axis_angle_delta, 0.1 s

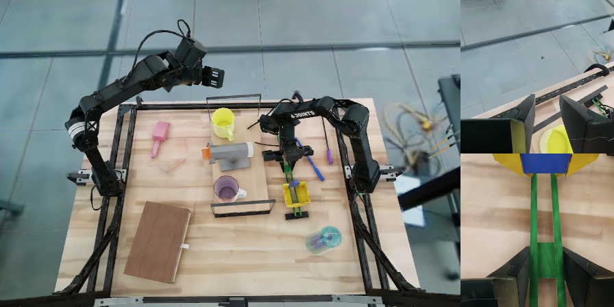R 75 -201 18, -65 -8 -76, -12 99 0, 26. L 309 92 298, 61 -38 -69, -41 -90 13, 23. Camera -304 5 1036, 40 1 -92, -1 -100 -2

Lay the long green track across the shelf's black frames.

right position: 0.1 0.0 0.8; rotation: 0.52 -0.81 -0.27 0.1; gripper: 0.0
left position: 0.0 0.0 0.0; gripper: 2.4
